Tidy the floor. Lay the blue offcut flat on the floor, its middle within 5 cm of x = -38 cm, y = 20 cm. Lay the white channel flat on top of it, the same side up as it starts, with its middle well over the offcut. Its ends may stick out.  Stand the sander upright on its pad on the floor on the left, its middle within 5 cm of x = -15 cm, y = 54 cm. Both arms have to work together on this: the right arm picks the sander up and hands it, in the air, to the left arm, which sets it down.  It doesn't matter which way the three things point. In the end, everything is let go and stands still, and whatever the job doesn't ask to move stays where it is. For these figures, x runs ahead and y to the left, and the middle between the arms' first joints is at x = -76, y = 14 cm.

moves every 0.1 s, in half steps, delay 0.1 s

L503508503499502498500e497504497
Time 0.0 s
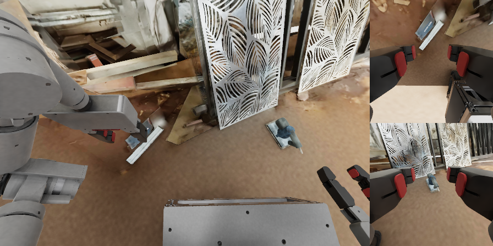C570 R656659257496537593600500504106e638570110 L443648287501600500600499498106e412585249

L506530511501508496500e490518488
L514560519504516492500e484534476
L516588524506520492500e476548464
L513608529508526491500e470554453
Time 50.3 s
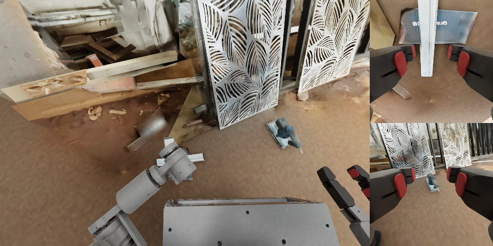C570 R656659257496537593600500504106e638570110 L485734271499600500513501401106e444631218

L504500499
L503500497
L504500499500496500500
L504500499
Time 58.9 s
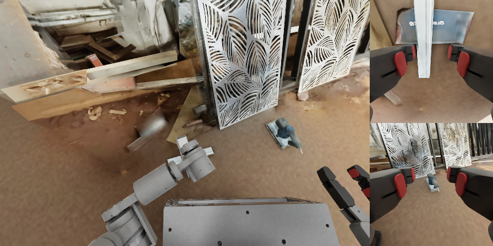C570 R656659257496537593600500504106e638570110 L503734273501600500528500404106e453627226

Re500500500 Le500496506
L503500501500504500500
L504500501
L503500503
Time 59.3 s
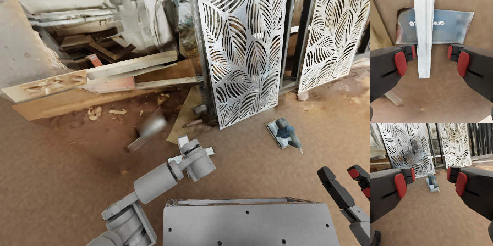C570 R656659257496537593600500504106e638570110 L504734273501600500526500403106e453626227

L503500503500502500500
Re500500500 Le500496506
L503498501
L504500501500504500500
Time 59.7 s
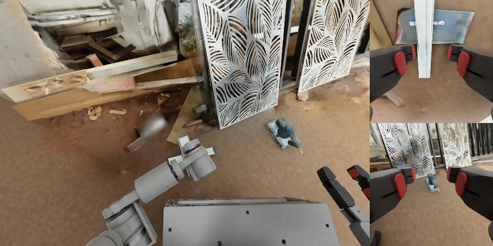C570 R656659257496537593600500504106e638570110 L504734274500600500525500403106e453625227

Re500500500 L501500502e500496506
L503500503
L503500501
Re500500500 Le501498504
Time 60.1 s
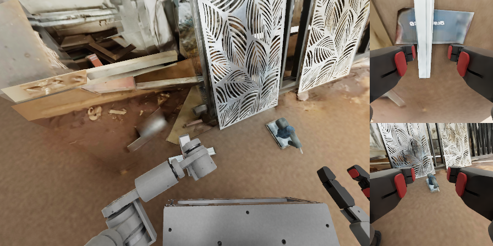C570 R656659257496537593600500504106e638570110 L505734274501600500523500403106e453625228

L503500501500502500500
L505500503
L503500503500504500500
L505500503
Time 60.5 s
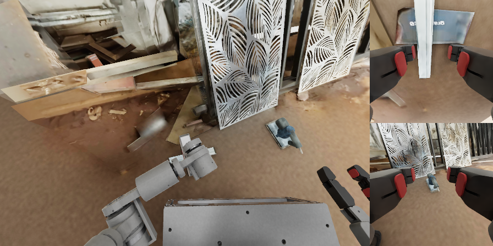C570 R656659257496537593600500504106e638570110 L505734275500600500523500403106e454624229

Re500500500 Le500496506
L503500501500502500500
L503500501
L503500503500504500500
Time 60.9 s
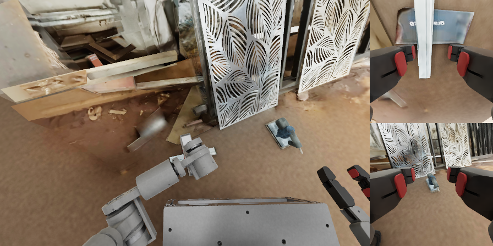C570 R656659257496537593600500504106e638570110 L506734275501600500521500402106e454624230

L505500503
Re500500500 L504500501e502496506
L503500501
L503500503500504500500
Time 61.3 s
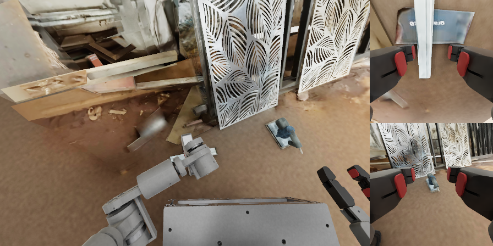C570 R656659257496537593600500504106e638570110 L507734275500600500519500402106e454623231

L505500503
Re500500500 Le502496506
L503500501
L503500501500502500500
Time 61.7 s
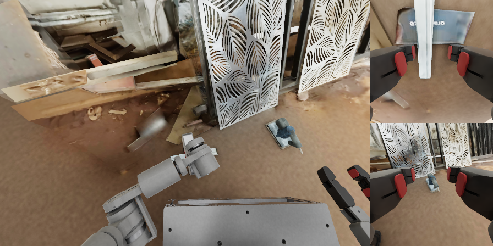C570 R656659257496537593600500504106e638570110 L508734276500600500518500402106e455622232

L503500501
Re500500500 Le503496503
L503500501500504500500
L504500501
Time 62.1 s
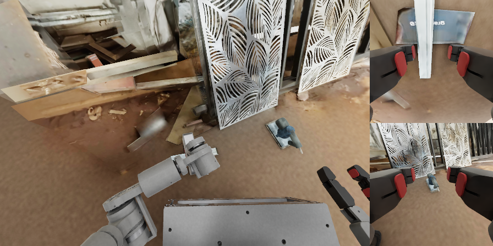C570 R656659257496537593600500504106e638570110 L508734276500600500517500401106e455622232

Re500500500 Le504496505
L504500501
Re500500500 Le504496505
L503498501500502500500
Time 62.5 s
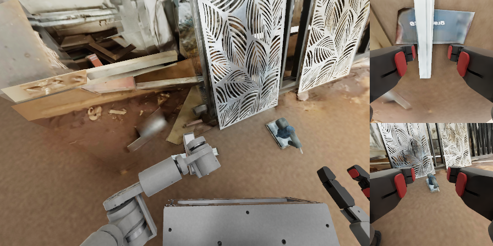C570 R656659257496537593600500504106e638570110 L509734276500600500516500401106e455621233

L503500501
Re500500500 Le503496503
L503500501500504500500
Re500500500 Le503496503
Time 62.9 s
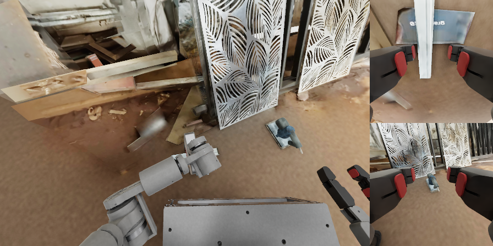C570 R656659257496537593600500504106e638570110 L509734277500600500515500401106e455621233

L503500501e510500497
L505500503
L505500503500504500500
L505500503
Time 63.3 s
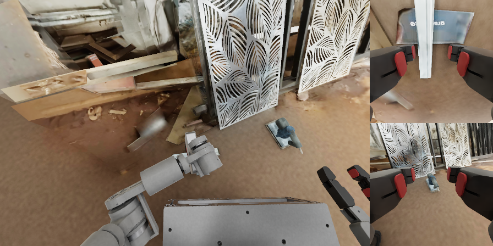C570 R656659257496537593600500504106e638570110 L510734277500600500513500401106e457621233

L503500503e517506488
L504500501500504500500e519508486
L504500501
L505500503
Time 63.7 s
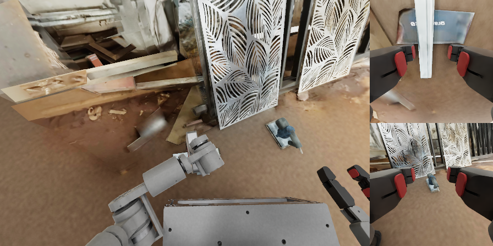C570 R656659257496537593600500504106e638570110 L511733278500600500511500401106e459621232

L505500503500502500500
L505500503500504500500
L504500501
L507500502500504500500
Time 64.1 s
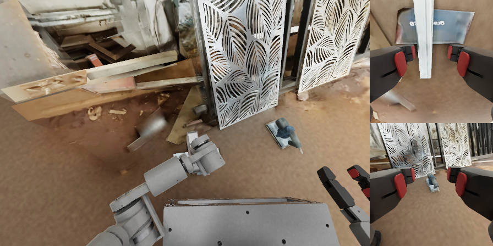C570 R656659257496537593600500504106e638570110 L511734278500600500510500400106e460621232

L504500501
hold
Le509502495
Le509502495
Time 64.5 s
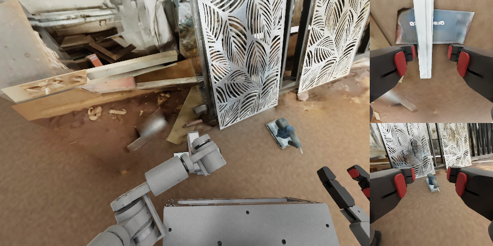C570 R656659257496537593600500504106e638570110 L512734278500600500508500400106e460621232

hold
hold
hold
L499500503500500500479
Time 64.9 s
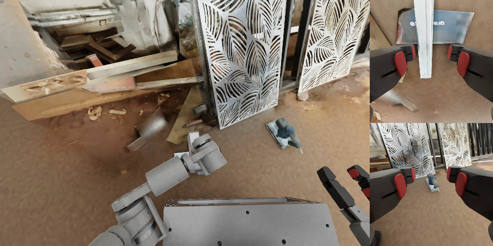C570 R656659257496537593600500504106e638570110 L512734278500600500508500400106e461621232

L499498504500500500479
L499496503498498501513
L499498503
L499496504
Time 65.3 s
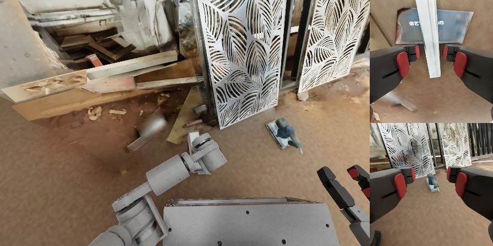C570 R656659257496537593600500504106e638570110 L513734278500600499508499400082e461620232

L497498505500500500509
L497498505
L497498505500500500478
L499500504500500500479
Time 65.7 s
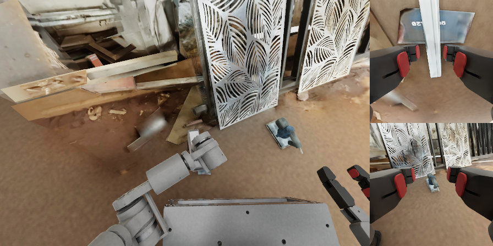C570 R656659257496537593600500504106e638570110 L512733279500600499508499400074e462620233

L499500504
L498500507
L498500507
L499500504500500500508
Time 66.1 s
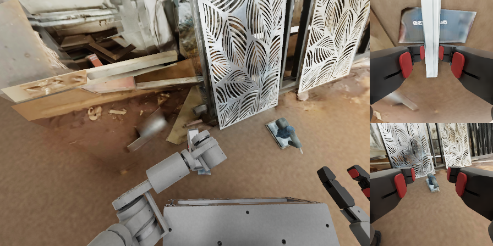C570 R656659257496537593600500504106e638570110 L512733280500600499509499400056e462619234

L499500504
L499500504
L499500504
L499500504500500500477
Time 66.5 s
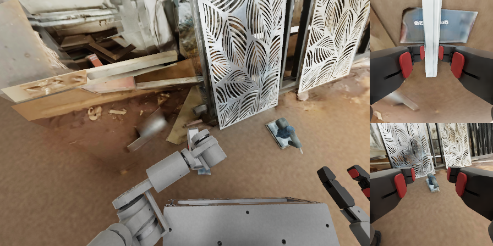C570 R656659257496537593600500504106e638570110 L512733281500600499508499400053e462619234

L501500502500500500478
hold
L500500500500500500516
hold
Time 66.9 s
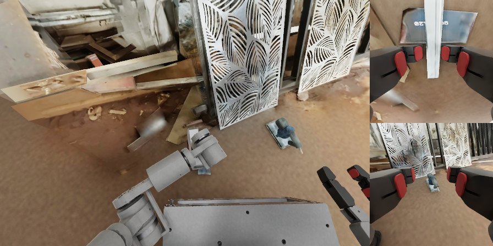C570 R656659257496537593600500504106e638570110 L513733281501600499509499400033e462619234

L500500500500500500509
L500500500500500500509
L499500498500500500510
L500500500500500500515
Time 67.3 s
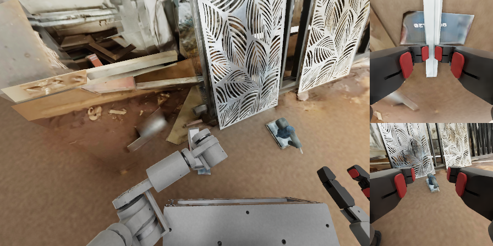C570 R656659257496537593600500504106e638570110 L513731281501600499508499400022e462619234

hold
L499502498500500500512
hold
L497500499500500500505
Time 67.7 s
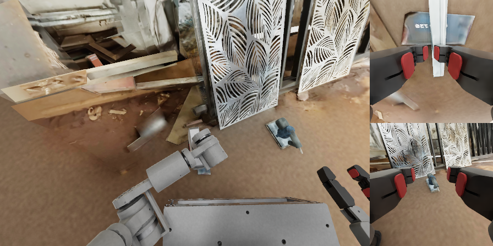C570 R656659257496537593600500504106e638570110 L513731281501600500508500400026e462619234

hold
hold
hold
hold
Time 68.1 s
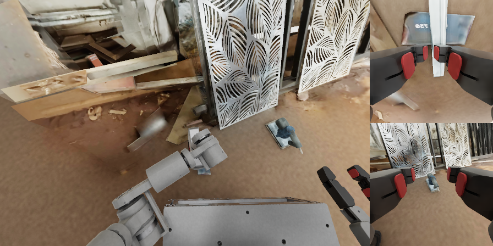C570 R656659257496537593600500504106e638570110 L513731281501600500508500400029e462619234

hold
hold
hold
hold
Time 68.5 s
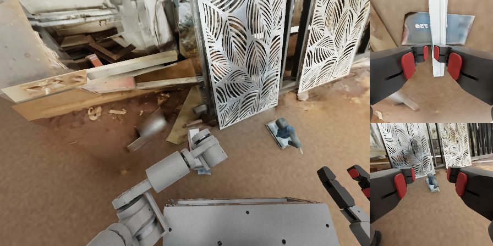C570 R656659257496537593600500504106e638570110 L513731281501600500508500400027e462619234

hold
hold
hold
hold
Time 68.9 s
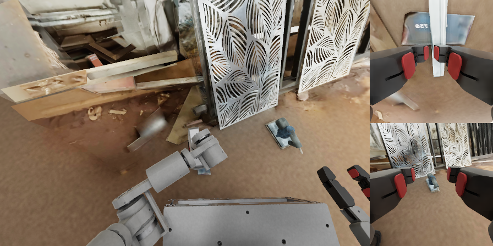C570 R656659257496537593600500504106e638570110 L513731281501600500508500400027e462619234

hold
hold
hold
hold
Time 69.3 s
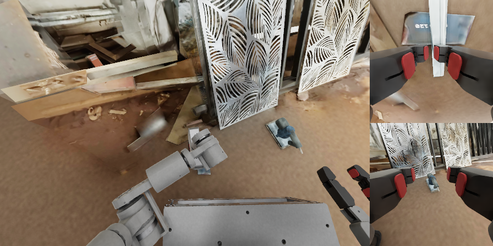C570 R656659257496537593600500504106e638570110 L513731281501600500508500400028e462619234

hold
hold
hold
hold
